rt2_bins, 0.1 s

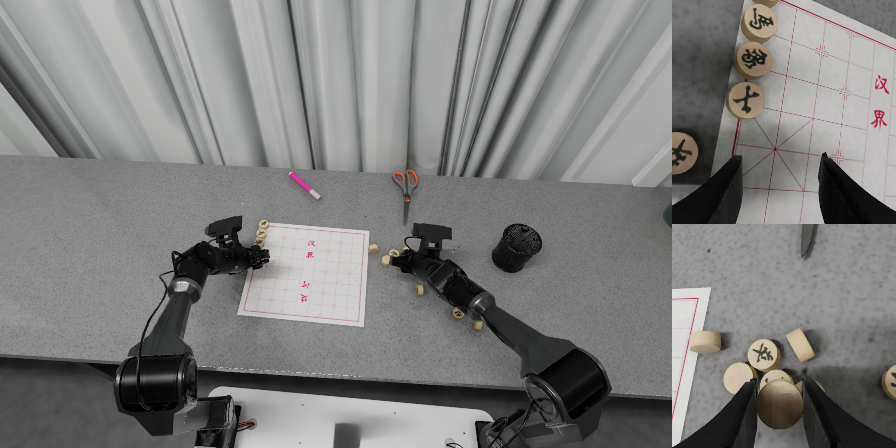R 370 -110 65, 62 23 -75, 8 -97 -23, 25. L 343 267 60, 47 -29 -83, 8 -93 37, 41. Camera -116 43 905, 56 3 -82, 6 -100 0

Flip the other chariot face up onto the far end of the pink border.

0 129 134 129 136 124 130 210 127 121 130 117 134 134 150
